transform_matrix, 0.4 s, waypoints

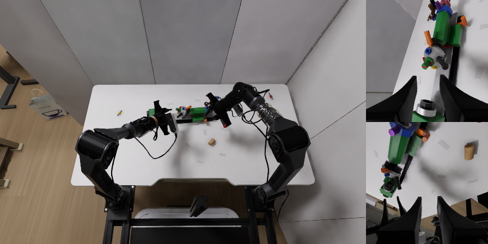R 326 -90 186, -3 49 -87, -81 -52 -27, 22. L 367 89 142, 64 -52 -57, -76 -29 -59, 32. Camera -126 32 1012, 46 0 -89, 0 -100 0
right matrix: 0.588 -0.809 -0.025 0.326 -0.698 -0.522 0.490 -0.090 -0.409 -0.270 -0.871 0.186; gripper: 0.022
left matrix: -0.145 -0.758 0.636 0.367 -0.802 -0.286 -0.524 0.089 0.579 -0.586 -0.566 0.142; gripper: 0.032

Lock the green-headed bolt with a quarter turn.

right matrix: 0.896 -0.403 0.185 0.258 -0.442 -0.843 0.306 -0.194 0.032 -0.356 -0.934 0.215
left matrix: 0.433 -0.665 0.608 0.379 -0.590 -0.719 -0.367 0.090 0.682 -0.200 -0.704 0.146; gripper: 0.036
